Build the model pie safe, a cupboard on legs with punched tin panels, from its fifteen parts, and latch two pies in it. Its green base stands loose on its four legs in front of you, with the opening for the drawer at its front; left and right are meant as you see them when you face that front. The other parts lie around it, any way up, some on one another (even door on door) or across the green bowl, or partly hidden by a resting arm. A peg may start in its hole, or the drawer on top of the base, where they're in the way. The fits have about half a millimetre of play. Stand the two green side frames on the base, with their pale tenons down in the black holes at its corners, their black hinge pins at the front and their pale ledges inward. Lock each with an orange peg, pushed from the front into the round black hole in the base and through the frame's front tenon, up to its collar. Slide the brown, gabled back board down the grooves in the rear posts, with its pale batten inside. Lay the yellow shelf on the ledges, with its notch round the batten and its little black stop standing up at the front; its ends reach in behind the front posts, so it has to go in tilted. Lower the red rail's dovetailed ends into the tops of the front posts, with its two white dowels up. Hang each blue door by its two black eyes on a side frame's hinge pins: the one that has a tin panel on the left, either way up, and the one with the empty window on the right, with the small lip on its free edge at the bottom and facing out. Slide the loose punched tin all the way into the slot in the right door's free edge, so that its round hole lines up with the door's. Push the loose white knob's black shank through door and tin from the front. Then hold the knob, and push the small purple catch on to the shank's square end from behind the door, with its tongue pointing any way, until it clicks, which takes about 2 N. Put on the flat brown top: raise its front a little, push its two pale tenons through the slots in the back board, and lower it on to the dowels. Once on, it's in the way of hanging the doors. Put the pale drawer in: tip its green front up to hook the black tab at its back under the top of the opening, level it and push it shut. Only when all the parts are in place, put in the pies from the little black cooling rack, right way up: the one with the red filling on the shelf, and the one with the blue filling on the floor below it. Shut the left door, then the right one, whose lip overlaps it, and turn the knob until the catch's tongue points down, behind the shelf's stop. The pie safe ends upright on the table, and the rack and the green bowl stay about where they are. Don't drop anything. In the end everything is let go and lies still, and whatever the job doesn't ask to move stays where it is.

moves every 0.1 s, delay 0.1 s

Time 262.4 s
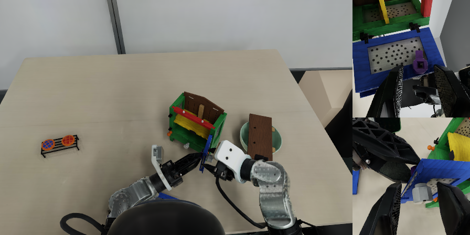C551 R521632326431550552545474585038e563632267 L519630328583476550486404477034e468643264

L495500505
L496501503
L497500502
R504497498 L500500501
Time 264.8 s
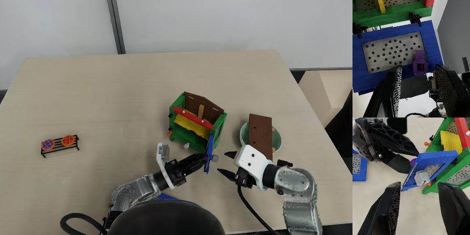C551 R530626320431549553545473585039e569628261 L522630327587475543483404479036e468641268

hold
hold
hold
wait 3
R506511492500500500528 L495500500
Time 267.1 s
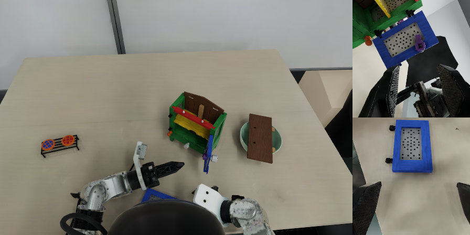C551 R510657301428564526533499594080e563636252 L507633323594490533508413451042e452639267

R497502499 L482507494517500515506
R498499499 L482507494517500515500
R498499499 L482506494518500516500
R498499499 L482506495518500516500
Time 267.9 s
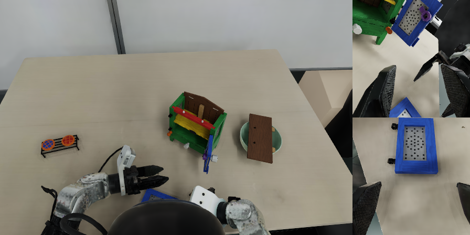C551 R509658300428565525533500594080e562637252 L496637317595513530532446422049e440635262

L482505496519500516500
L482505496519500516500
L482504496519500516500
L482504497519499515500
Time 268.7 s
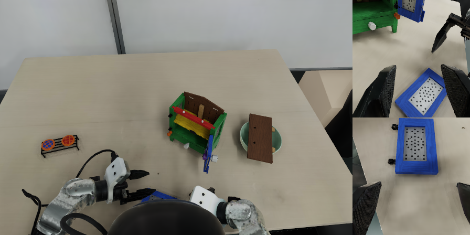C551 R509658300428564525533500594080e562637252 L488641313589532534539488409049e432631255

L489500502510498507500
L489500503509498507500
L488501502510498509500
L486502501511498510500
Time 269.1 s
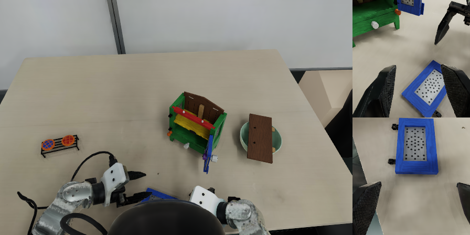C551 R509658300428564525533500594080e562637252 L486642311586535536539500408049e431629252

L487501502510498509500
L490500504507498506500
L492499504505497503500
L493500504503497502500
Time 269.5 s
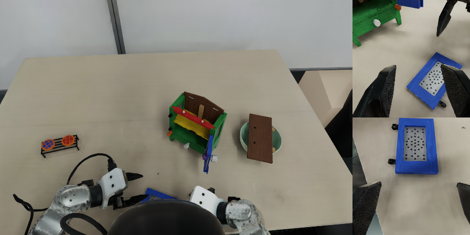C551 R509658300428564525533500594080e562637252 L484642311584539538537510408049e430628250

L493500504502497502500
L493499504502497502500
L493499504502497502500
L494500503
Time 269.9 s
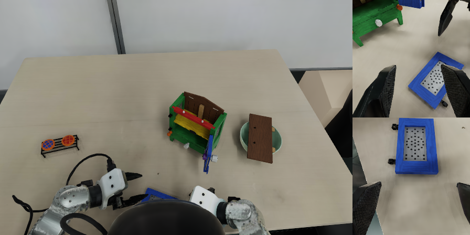C551 R509658300428564525533500594080e562637252 L483642311583539540539511408049e429628250

L496501502
L498501501
hold
hold
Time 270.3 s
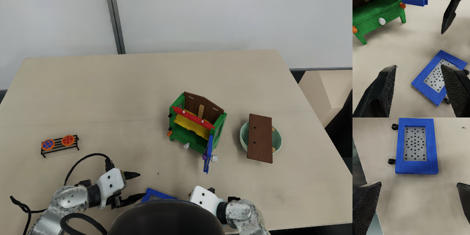C551 R509658300428564525533500594080e562637252 L482642311582539541540513409049e429628249

hold
R494505503
R490509504
R489511506
R493507504
R494506503
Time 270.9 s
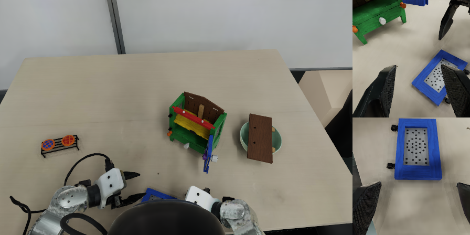C551 R506660301428564525533500594080e560638253 L482642311582539542540513409049e429628249

R494505503
R494505504
R494505504
R494506504
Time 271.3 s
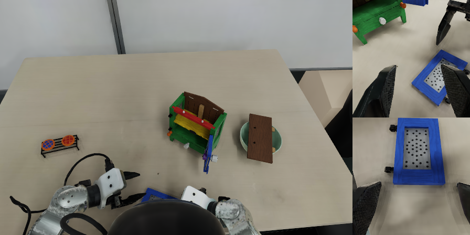C551 R504662302428565525533500594080e559639253 L482642311582539542540513409049e429628249

R494506504
R496504503
R498502502500500500460
R499500501500500500460
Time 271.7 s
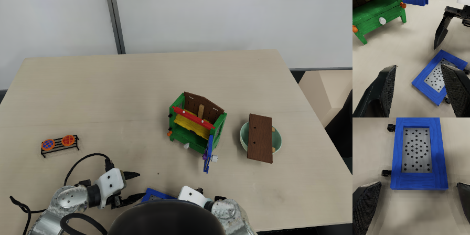C551 R502664302428565525533500594073e558639254 L482642311582539542540513409049e429628249

R499500501500500500460
R499500501500500500460
R499500501500500500460
R499500500500500500460
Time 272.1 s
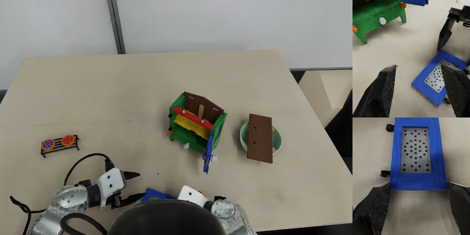C551 R502664303428564525533500594059e557639254 L482642311582539542540513409049e429628249

hold
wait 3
R501492500501499499490 L512493494500500500477
R501483500502499498490 L524487488500500500477
R501482500503498499490 L527486485499501499486
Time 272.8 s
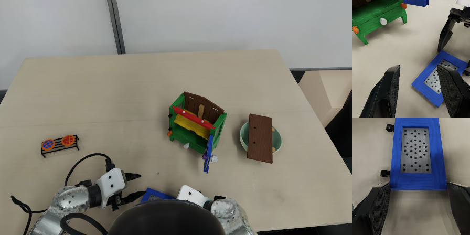C551 R502663303428565525533500594059e558639255 L484641311581540543541514410034e429628250

R503484501507494496490 L517491490
R507487502512491493490 L508497495
R509486503516488491490 L504499498
R507486502516487491490 L504498498
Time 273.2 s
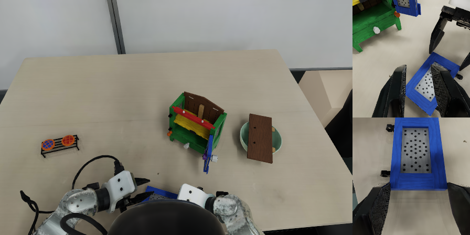C551 R504658303431567526526489596059e561637258 L488639309581540542541514410026e430628251

R508486504517486491490 L504498498
R508486504517486491490 L504498498
R508487504517486491490 L503499499
R507486504517486491490
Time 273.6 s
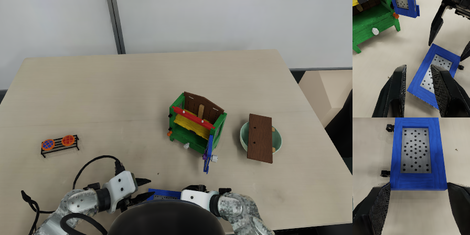C551 R507654304434570528507469595059e566632259 L489638308582540542540513409026e430628251

R507487505517487491490
R507487505517487491490
R507488506517487491490
R507488506517486491490
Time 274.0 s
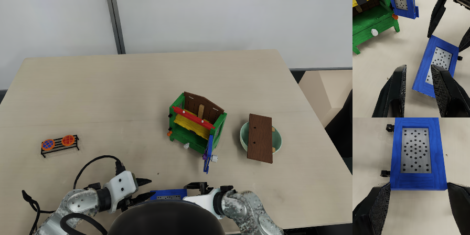C551 R510650305437571531488452587059e571627260 L489638308582539541540513409026e430629251

R506487507517486491490
R506487508517487491490
R506488508517488491490
R506488508518488490490
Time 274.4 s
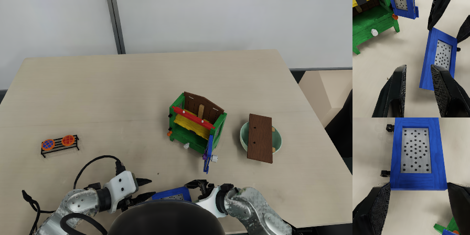C551 R511647306439572533468439573059e574623261 L490638308582539541540513409026e430629251

R505488509518488490490
R504488509518488490490
R503490508517488491490
R503490508516488490490
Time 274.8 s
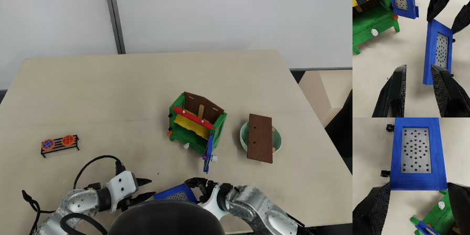C551 R512644307441571538451431553059e576619262 L489638308582539541540512409026e430629251

R502490508516488490490
R502490508517488490490
R501491508517488490490
R500491508517488490490
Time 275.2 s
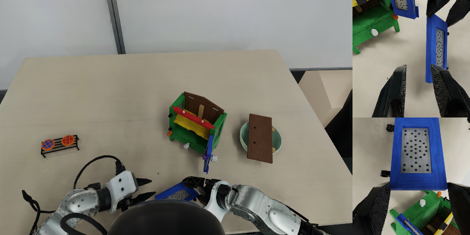C551 R512641309443570543436429531059e577616263 L489638308582539541540512409026e430629251

R499491508517488490490
R499491507516488490490
R497491508516488490490
R497491508516488490490e497500507
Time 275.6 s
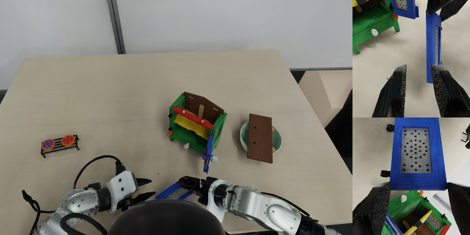C551 R510638310443567547426433505059e577614266 L489638308582539541540512409026e430629251

R496492508517488490490
R496491508517488490490
R495490509517488490490
R494493507515489491490
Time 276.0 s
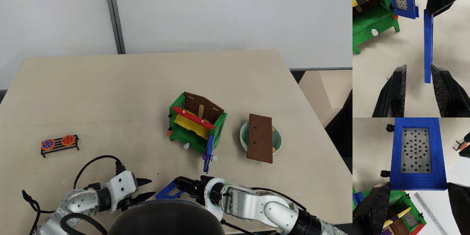C551 R508636312442564550420443480059e575613268 L489638308582539541540512409026e430629251

R496495505511493494490
R497496505508495495490
R496495505507496496490
R494494505508495496490
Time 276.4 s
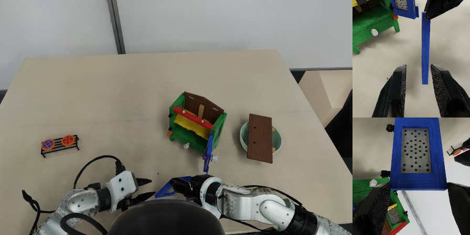C551 R505635312441562552419453465059e574613271 L489638308582539541540512409026e430629251

R496495506508496496490
R497496506506497496490
R500497505504499498490
R502498505
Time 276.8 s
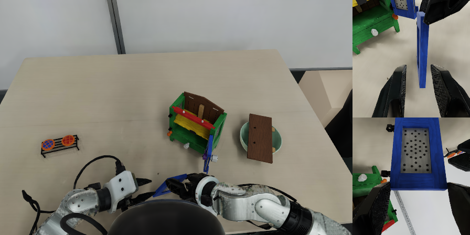C551 R503634312441561552420459457059e573613273 L489638308582539541540512409026e430629251

R503497505
R502497505
R502497505
R502497504
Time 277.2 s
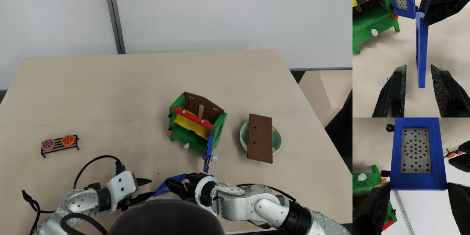C551 R503634313441561553419460457059e573613273 L489638308582539541540512409026e430629251

R501497503
R501498502
R501499501
hold
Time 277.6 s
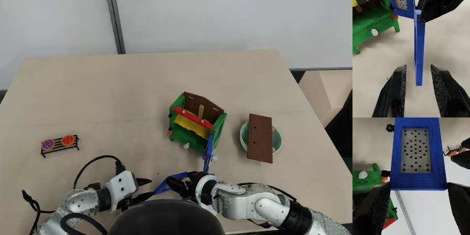C551 R503633314441560554419460457059e573613273 L489638308582539541540512409026e430629251

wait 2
L506503502
L511506504
L512508506
L507508504
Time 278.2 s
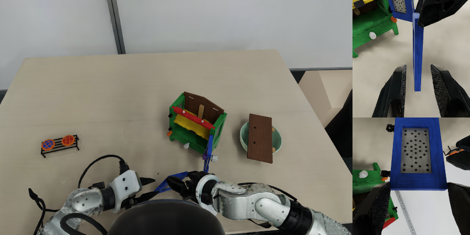C551 R503633314441560554419460457059e573613273 L492639309583538541540512409026e431630253

L505507504
L505505504
L506504504
L506505504
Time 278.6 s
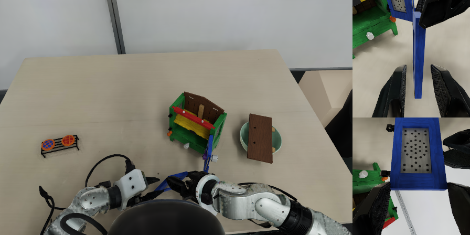C551 R503633314441560554419460457059e573613273 L495640310583539541540512409026e433631255

L506505504
L506505504
L504504503
L501502502
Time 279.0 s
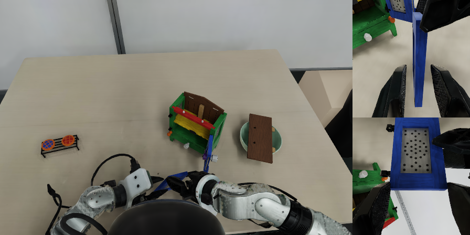C551 R503633314441560554419460457059e573613273 L497642311583539541540512409026e434632256

L500501501501499501474
L499500501501499501474
L500500501501500501488
L500500500501500500492
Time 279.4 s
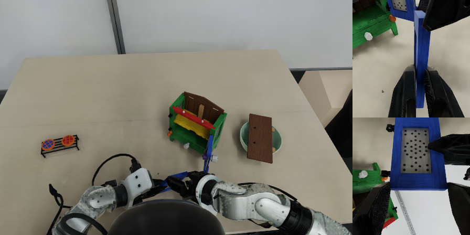C551 R503633314441560554419460457059e573613273 L497642312582539542540512409009e434632257

L500500500501500500492
L500500500500500500492
hold
hold
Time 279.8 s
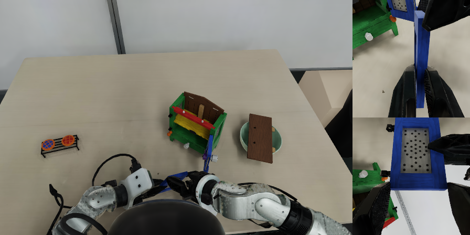C551 R503633314441560554419460457059e573613273 L497642312582539542540512409009e434632257

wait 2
R500500500500500500523
R500500500500500500523
R500500500500500500518
hold
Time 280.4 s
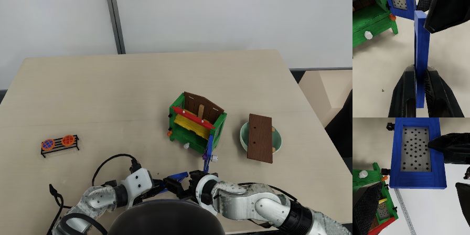C551 R503633314441560554419460457079e573613273 L497643312582540542541512409009e434632257

hold
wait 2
R505495496 L495493514502498494492
R509491491 L491487527503496487492
R509490489 L489487529503495487492
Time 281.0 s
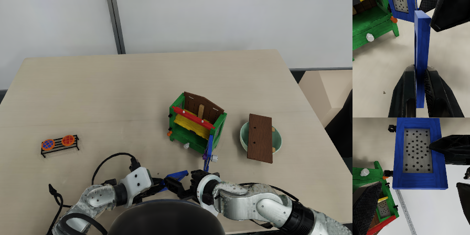C551 R505632313442560555418461457080e574612272 L497641314583536543542512410009e435633257

R510488489 L489487530502495488492
R514486489 L488485532502496489492
R517483488 L487484537502496488492
R511486490 L489489527501496491492
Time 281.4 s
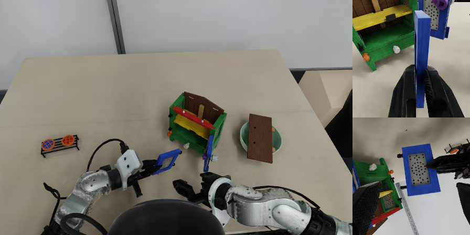C551 R511628310443561555418461458080e578606267 L493636326585522549548509413009e438634261

R515485492 L490490528501496491492
R522483493e507478471 L490488531501497490492
R529479494e506482467 L489486538502496488492
R519477498502499502500 L490491528501497491492
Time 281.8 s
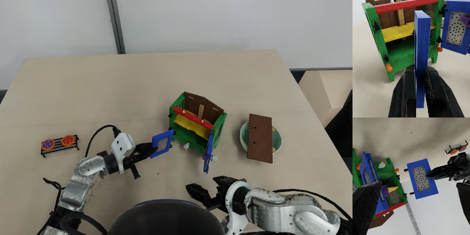C551 R518625306443563553418460459080e582598257 L489632337584511552552505415009e442633268

R522474500504499501500 L494495525500497493492
R528476499 L497496526501498494492
R533479498 L499496528501498493492
R523484498 L498499520501498496492
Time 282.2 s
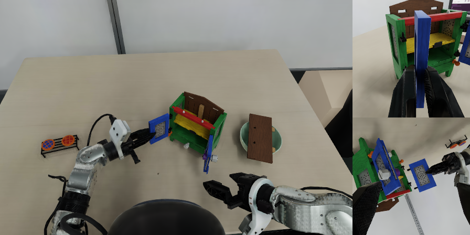C551 R527618306442561554419460457080e583599251 L488629347583502555555501416009e446631274

R519488498 L498501509
R518490498 L499500502
R518491498 L501497501
R515493498 L501497501
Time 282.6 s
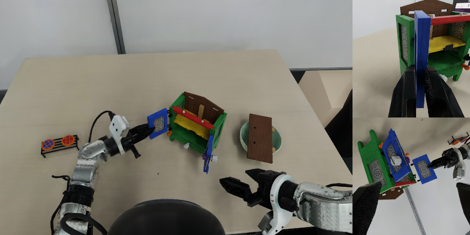C551 R535614306442560555418462457080e583600249 L487630350582500557557499418009e448630278

R512495498 L502497501
R510496498 L502497500
R509496499 L502498500
R509496499 L501498500
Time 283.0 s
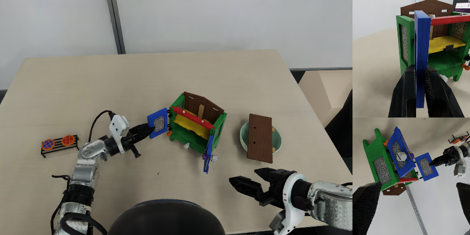C551 R538612305442560555419461457080e583600249 L487630350582500557557499418009e448629278

R509497500
R508497500
R506498500
R503499500
